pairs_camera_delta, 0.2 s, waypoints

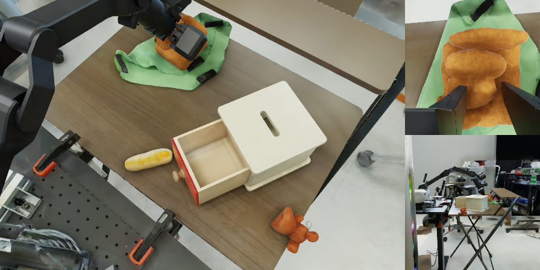R -59 -227 714, 29 1 96, 77 59 -24, 32. Camera 610, 0 -45 -90

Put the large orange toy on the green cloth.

position x=+1 y=+0 z=+0 rotation rx=+0.1 ry=+0.3 rz=+0.3 grip=-3
